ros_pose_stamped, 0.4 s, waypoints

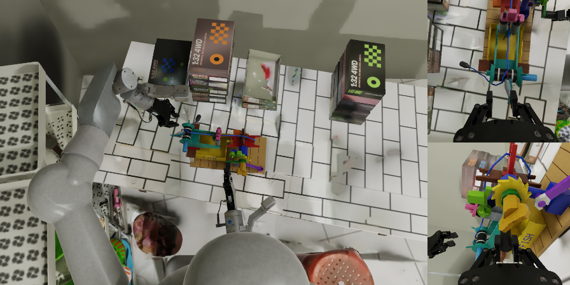R 424 -4 100, 99 13 -6, -2 -26 -96, 15. L 566 173 210, 1 -51 -86, -100 -1 0, 25. Camera 68 54 1236, 38 -1 -93, 2 -100 2
right_pose: {position: {x: 0.4239, y: -0.0045, z: 0.1004}, orientation: {x: -0.604, y: 0.406, z: -0.516, w: 0.451}}
right_gripper: {position: 0.0154}
left_pose: {position: {x: 0.5657, y: 0.1727, z: 0.2105}, orientation: {x: 0.686, y: -0.677, z: 0.190, w: 0.187}}
left_gripper: {position: 0.0251}

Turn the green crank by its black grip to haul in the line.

right_pose: {position: {x: 0.4235, y: -0.0107, z: 0.1317}, orientation: {x: -0.604, y: 0.405, z: -0.516, w: 0.453}}
right_gripper: {position: 0.0038}
left_pose: {position: {x: 0.5657, y: 0.1727, z: 0.2107}, orientation: {x: 0.686, y: -0.678, z: 0.189, w: 0.186}}
left_gripper: {position: 0.0257}
